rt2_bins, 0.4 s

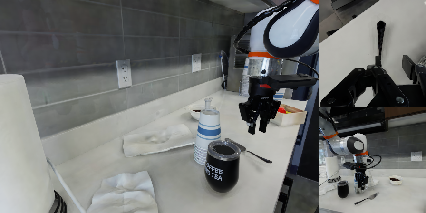R 326 -34 114, -6 4 -100, 35 94 2, 40. Camera 86 534 373, 76 -58 -31, -61 -79 -2

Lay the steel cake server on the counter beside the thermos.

0 128 128 127 129 128 128 141
